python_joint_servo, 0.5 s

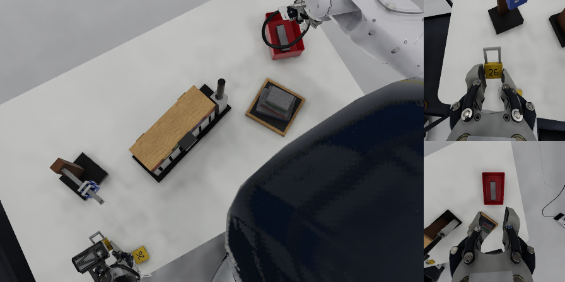R joints -27 -54 59 -82 -53 42 84, 529 -348 207, 32 -13 -94, -40 -92 -1, 42. L joints 101 -62 -86 -111 75 15 -23, 331 324 79, 77 8 -63, 0 -99 -14, 32. Camera 260 71 1023, 16 -10 -98, -54 -84 0
right.servo_j([-0.479, -0.944, 1.034, -1.423, -0.920, 0.725, 1.458])
right.gripper.move(0.042)
left.servo_j([1.759, -1.083, -1.495, -1.941, 1.306, 0.268, -0.395])
left.gripper.move(0.032)

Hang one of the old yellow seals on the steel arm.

left.servo_j([1.747, -1.297, -1.402, -1.770, 1.407, 0.407, 0.109])
left.gripper.move(0.000)
